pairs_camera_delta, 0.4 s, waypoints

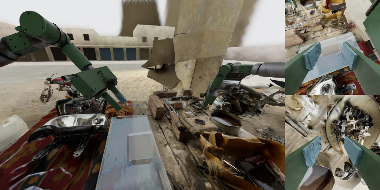R 460 75 690, 4 75 65, 53 -57 63, 48. L -85 33 357, 63 75 22, -17 40 -90, 48. Base. Camera 430, 0 -91 -42

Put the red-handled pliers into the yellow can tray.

R: position x=-2 y=-1 z=+0 rotation rx=+0.0 ry=-0.1 rz=-0.1 grip=-1 | L: position x=+0 y=+0 z=+0 rotation rx=+0.0 ry=-0.1 rz=-0.1 grip=-1 | base forward=-3 left=+0 turn_left=+0.0
